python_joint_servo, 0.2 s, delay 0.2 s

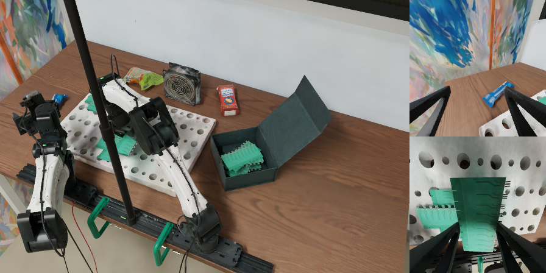R joints 64 135 124 -81 10 63, 224 138 108, 14 -12 -98, 1 -99 12, 59. L joints 32 1 3 -7 -37 0, 121 445 207, 36 93 -6, 93 -36 -6, 91. Camera -445 -429 1050, 61 26 -75, 40 -92 1
right.servo_j([1.123, 2.353, 2.157, -1.414, 0.176, 1.098])
right.gripper.move(0.059)
left.servo_j([0.565, 0.021, 0.055, -0.125, -0.644, 0.009])
left.gripper.move(0.091)

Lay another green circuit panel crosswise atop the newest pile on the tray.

right.servo_j([1.186, 2.482, 2.410, -1.493, 0.132, 1.160])
right.gripper.move(0.048)
